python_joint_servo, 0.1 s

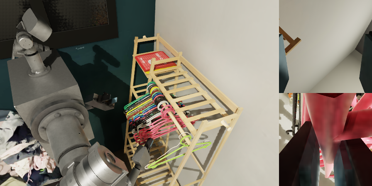R joints 119 -74 -33 49 -85 -87 -118, 369 -167 103, 86 48 19, -23 2 97, 8. L joints -60 -104 123 -89 49 -58 -85, 265 61 313, 46 -67 58, -69 14 71, 41. Camera 20 -580 955, 41 62 -67, 83 -55 0
right.servo_j([2.074, -1.296, -0.579, 0.848, -1.476, -1.520, -2.063])
right.gripper.move(0.008)
left.servo_j([-1.050, -1.809, 2.141, -1.554, 0.850, -1.014, -1.491])
left.gripper.move(0.041)

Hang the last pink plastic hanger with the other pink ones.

right.servo_j([2.081, -1.285, -0.564, 0.910, -1.456, -1.482, -2.080])
right.gripper.move(0.000)
left.gripper.move(0.042)
